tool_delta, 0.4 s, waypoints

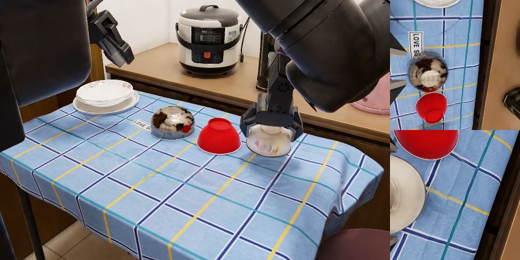R 178 441 749, 3 93 36, 99 3 -15, 98. L -183 295 898, 54 84 9, 72 -40 -57, 31. Camera 496, 0 49 87, 100 0 0

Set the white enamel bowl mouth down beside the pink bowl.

R488505536498498499487 L511490481527506533501
